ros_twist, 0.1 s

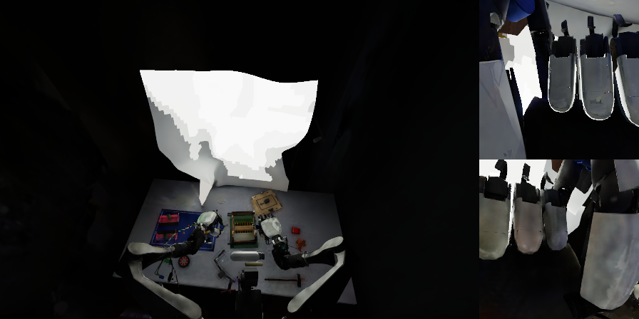R 417 -109 78, 29 76 -58, -87 -4 -49, 15, tips 44 93 67, 46 51 73, 26 76 6, 41 75 -7, 54 72 -21. L 425 98 73, 2 -93 -36, 100 2 0, 22, tips 45 -94 67, 45 -46 69, 25 -71 7, 30 -78 -18, 50 -69 -22. Camera -42 23 1209, 64 -3 -77, -3 -100 1

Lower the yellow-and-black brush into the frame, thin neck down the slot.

right_twist: {linear: {x: 0.012, y: 0.003, z: 0.007}, angular: {x: 0.00, y: 0.00, z: 0.00}}
right_gripper: {position: 0.000}
right_thumb: {thumb_x: 0.000, thumb_y: 0.000, thumb_z: 0.000}
right_index: {index_x: 0.000, index_y: 0.000, index_z: 0.000}
right_middle: {middle_x: 0.000, middle_y: 0.000, middle_z: 0.000}
right_ring: {ring_x: 0.000, ring_y: 0.000, ring_z: 0.000}
right_little: {little_x: 0.000, little_y: 0.000, little_z: 0.000}
left_twist: {linear: {x: 0.000, y: 0.000, z: 0.000}, angular: {x: 0.00, y: 0.00, z: 0.00}}
left_gripper: {position: 0.000}
left_thumb: {thumb_x: 0.000, thumb_y: 0.000, thumb_z: 0.000}
left_index: {index_x: 0.000, index_y: 0.000, index_z: 0.000}
left_middle: {middle_x: 0.000, middle_y: 0.000, middle_z: 0.000}
left_ring: {ring_x: 0.000, ring_y: 0.000, ring_z: 0.000}
left_little: {little_x: 0.000, little_y: 0.000, little_z: 0.000}
